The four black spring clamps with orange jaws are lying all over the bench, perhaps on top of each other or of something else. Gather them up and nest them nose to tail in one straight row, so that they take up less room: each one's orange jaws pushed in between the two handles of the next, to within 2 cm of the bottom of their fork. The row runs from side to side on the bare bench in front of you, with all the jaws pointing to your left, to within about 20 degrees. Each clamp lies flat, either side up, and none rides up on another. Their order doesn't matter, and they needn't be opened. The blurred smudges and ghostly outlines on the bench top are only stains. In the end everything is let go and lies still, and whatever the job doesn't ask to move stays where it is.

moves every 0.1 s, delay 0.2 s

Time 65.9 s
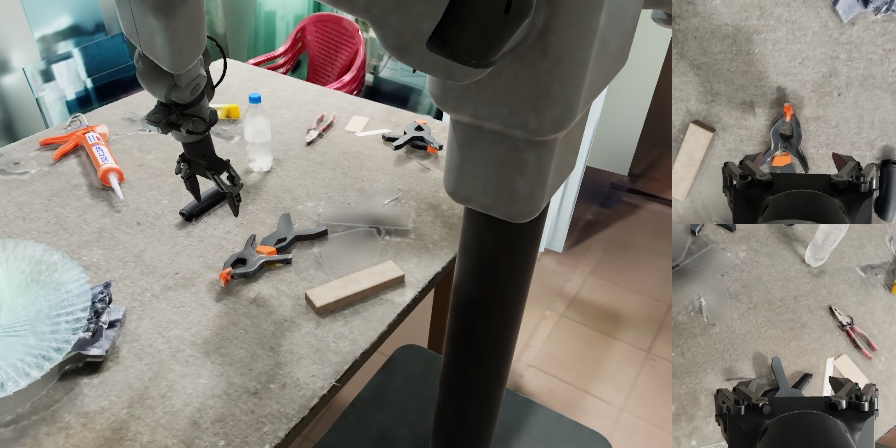C535 R552647603457590503440469574090e662575552 L446654478516597519416503555089e455514410

R499518506510476480500e461442547
R501517505509477481500e456446541
R503513508509479483500e455450533
R504514505507480484500e455457527
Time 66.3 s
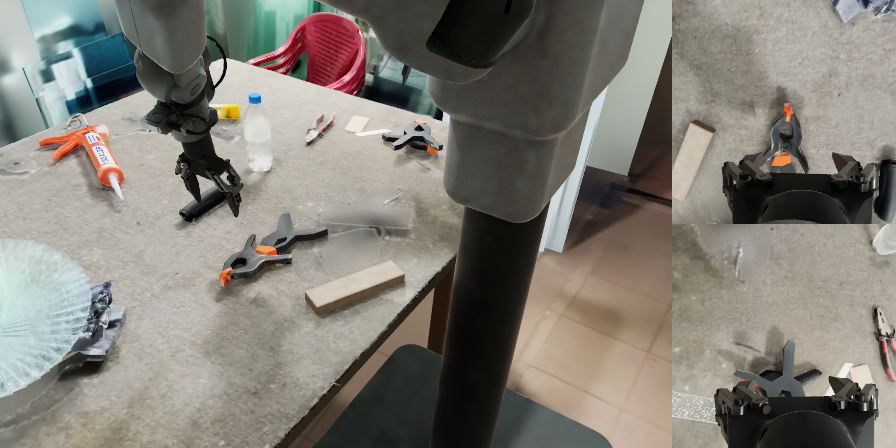C535 R551654605480598505414480546090e649554570 L446654478516597519416503555089e455514410

R506510508507482485500e457462520
R503505510506485488500e461469515
R505505506505488490500e468475510
R504504506504491493500e476482507
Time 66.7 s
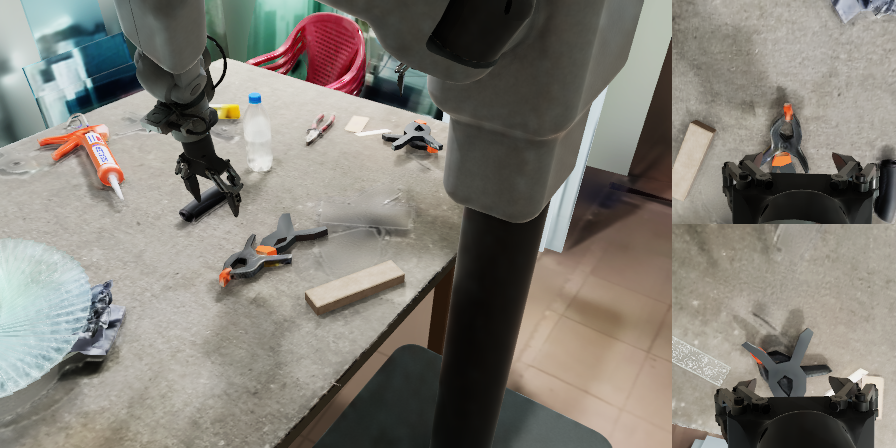C535 R552659607497599511403495522090e634540579 L446654478516597519416503555089e455514410

R502502504502495495500e484490504
R500500503501498498500e492496502
hold
hold
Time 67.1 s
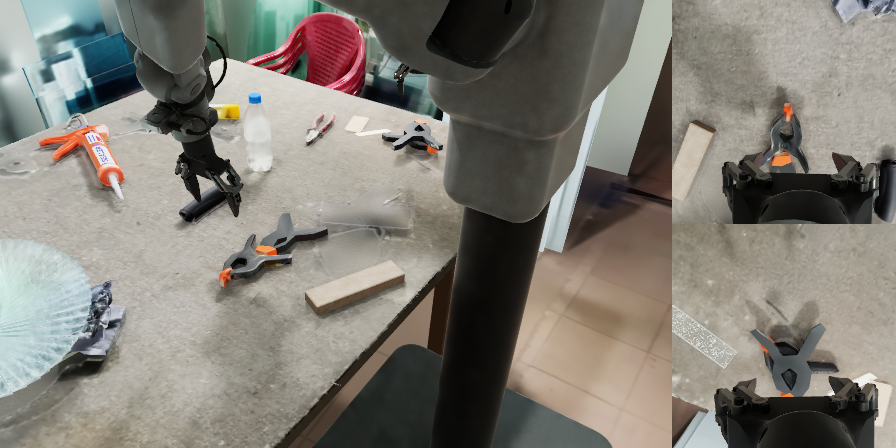C535 R553660608503599514401501514090e627534581 L446654478516597519416503555089e455514410

hold
hold
R500512502501500499500
R500523504501501498500
R503519502500501497500
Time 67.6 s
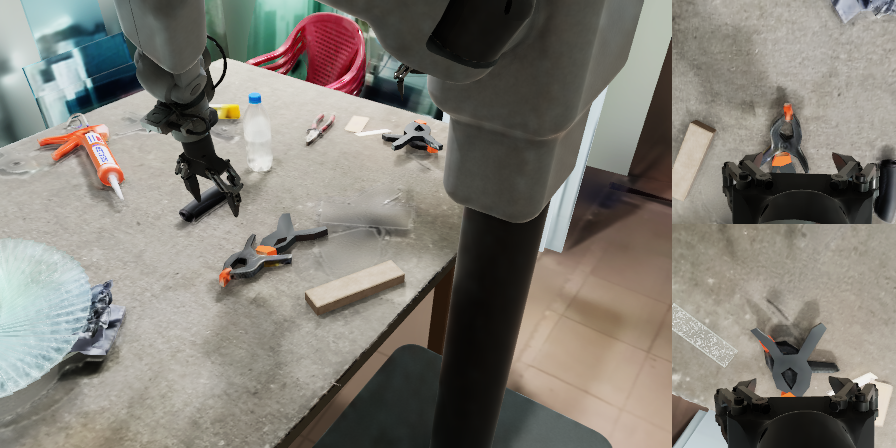C535 R552661609503599515401501514090e625534582 L446654478516597519416503555089e455514410

R503516503500500497500
R500517504501500498500
R502518504
R502515502501501498500
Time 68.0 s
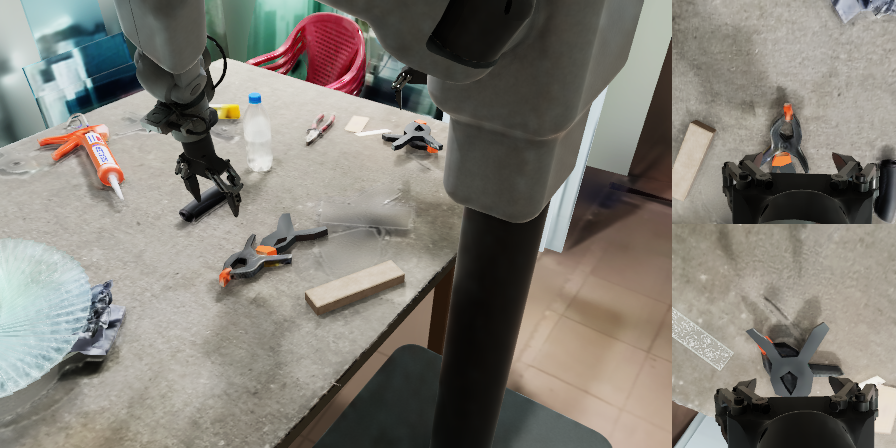C535 R552669610506599515401503515090e618534584 L446654478516597519416503555089e455514410

R501512502
R500510501
R501508502500500498500
R501507502
